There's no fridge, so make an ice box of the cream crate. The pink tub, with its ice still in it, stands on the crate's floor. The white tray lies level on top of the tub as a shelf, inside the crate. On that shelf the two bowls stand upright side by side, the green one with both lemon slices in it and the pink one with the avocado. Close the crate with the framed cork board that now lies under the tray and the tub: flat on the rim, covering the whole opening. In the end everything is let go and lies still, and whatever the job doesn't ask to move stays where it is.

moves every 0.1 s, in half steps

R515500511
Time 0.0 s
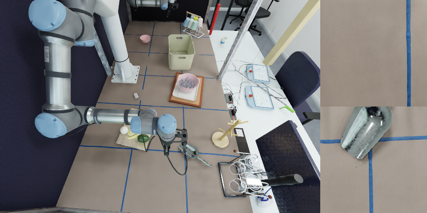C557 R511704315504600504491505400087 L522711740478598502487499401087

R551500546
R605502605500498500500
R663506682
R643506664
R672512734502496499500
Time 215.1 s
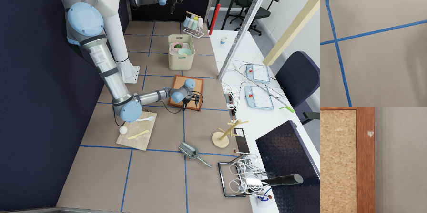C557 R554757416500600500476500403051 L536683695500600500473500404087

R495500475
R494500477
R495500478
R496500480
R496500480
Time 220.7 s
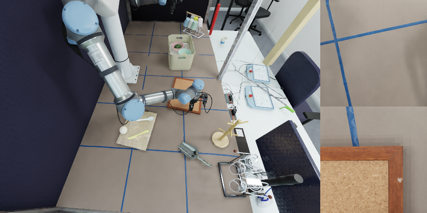C557 R566747413502600509476510403081 L536683695500600500473500404087

R512494508503500497506
R512494508503500497506
R512494508
R510496510
R512496511
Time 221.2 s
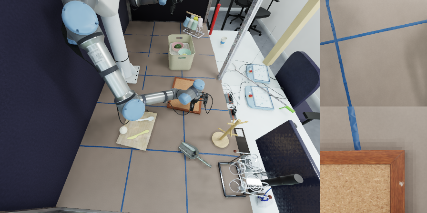C557 R568747413503599510476511404087 L536683695500600500473500404087

R512496511
R512494511
R512494508503500500500
R512494508
R510494510
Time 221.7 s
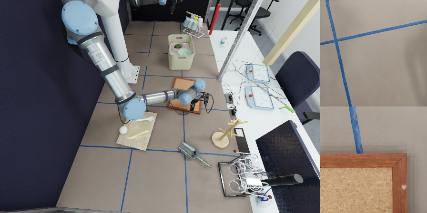C557 R569747414503599511476511404087 L536683695500600500473500404087

R509496508
R506496508
R506496508
R504496507
R504496507
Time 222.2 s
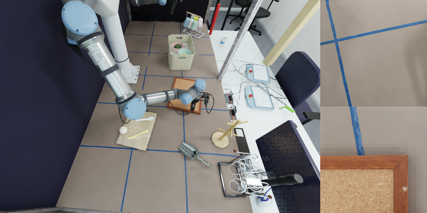C557 R569747414503599511475512404087 L536683695500600500473500404087

R504496507
R502498506
R501498504
hold
hold
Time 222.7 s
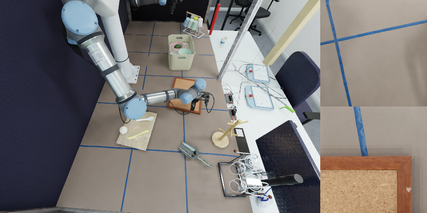C557 R570746415503599512476512404087 L536683695500600500473500404087

hold
L508502491
L529504463
L561510416501500502500
L593516356503500500500
L620522287504502502500
L600518316
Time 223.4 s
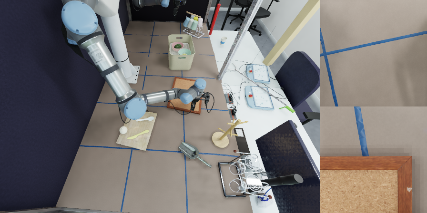C557 R570746415503599512476512404087 L546685680500600501473501404087

L605522260
L575516314
L578520249
L556514301
L555516227
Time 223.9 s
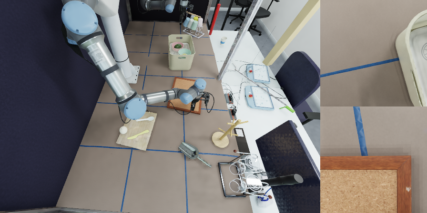C557 R570746415503599512476512404087 L559688647499600502473502404087

L536512283
L528512207497500500500
L515508270
L498504199494498499500
L491502266
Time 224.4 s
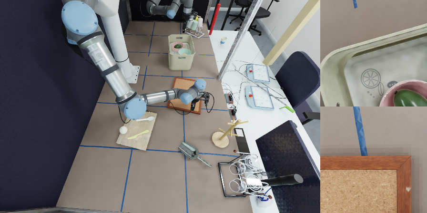C557 R570746415503599512476512404087 L563689609500600501473501404087

L470496206493498501500
L472496274
L448486224493498501500
L456488290494498499500
L435480255493498501500
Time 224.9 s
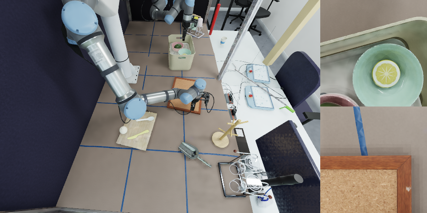C557 R570746415503599512476512404087 L558688571500600498474498404087

L421472247491498502500
L433476299491498502500
L431474313493498504500
L443478358494498502500
L458484402
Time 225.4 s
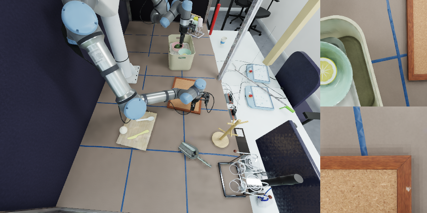C557 R570746415503599512476512404087 L548685541499600494475494403087

L472490438
L485494466
L493498482
L496498493
hold
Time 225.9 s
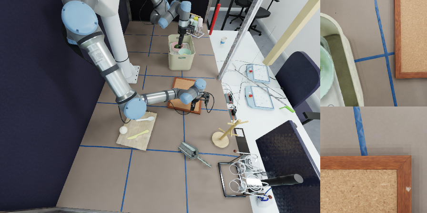C557 R570746415503599512476512404087 L546684535498600493475493403087

hold
L502502506
L502502506
L502502506
L502500506
L504500505
hold
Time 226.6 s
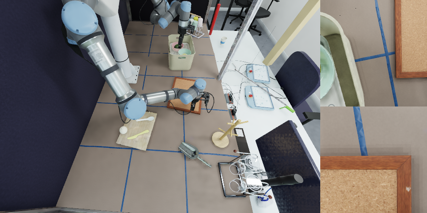C557 R570746415503599512476512404087 L546684535498600493475493403087

hold
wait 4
L502508493
L514530476
L529562450
L542602422498500501500
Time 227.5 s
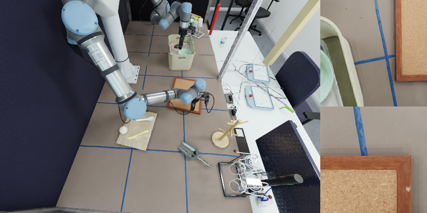C557 R570746415503599512476512404087 L548687533498600493475493403087

L551642396
L554678380496500501500
L549706374
L540722376496500501500
L525728386494500502500
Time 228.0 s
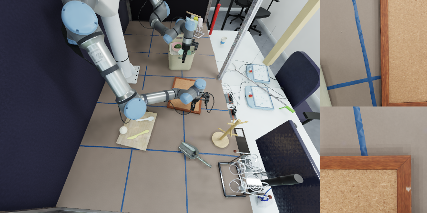C557 R570746415503599512476512404087 L556713516498600492476491403087

L509720401494500502500
L496700420494500502500
L489668439
L486626457
L487582472
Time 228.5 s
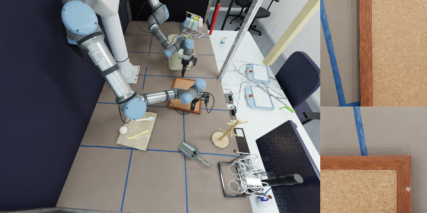C557 R570746415503599512476512404087 L557741505497599489476489404087

L490546482
L493524488
L494510492
L494504492
L495502494
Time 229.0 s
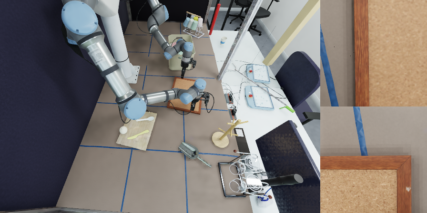C557 R570746415503599512476512404087 L556746504497599489476488404087

L495502494
L496500495
hold
hold
hold
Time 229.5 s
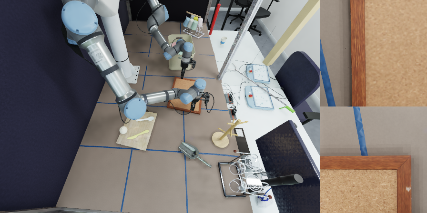C557 R570746415503599512476512404087 L556746503497599489476488404087

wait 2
R504510499 L501510504
R509522498 L501522504
R513532497 L502532506
R513538497 L501540507
R512532498 L501532504
R509532498 L500532503
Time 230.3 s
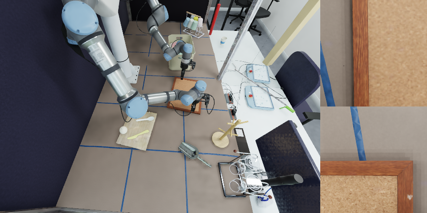C557 R571750414503599512476512404087 L556750504497599489476488404087

R507532499 L501532502
R506528501 L500530500
R504528502 L500530500
R503528503 L500528500
R503528503 L499528498
